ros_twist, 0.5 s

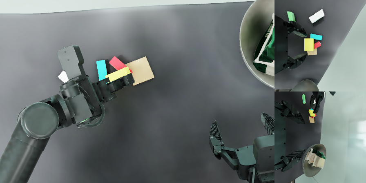R 268 -235 210, 81 9 -58, 13 -99 2, 105. L 389 50 66, 34 -35 -87, 23 -87 44, 78. Camera 153 6 1215, 18 -1 -98, -5 -100 0

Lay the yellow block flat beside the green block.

right_twist: {linear: {x: 0.000, y: 0.000, z: 0.000}, angular: {x: 0.00, y: 0.00, z: 0.00}}
right_gripper: {position: 0.105}
left_twist: {linear: {x: 0.003, y: -0.013, z: -0.030}, angular: {x: 0.00, y: 0.00, z: 0.00}}
left_gripper: {position: 0.079}
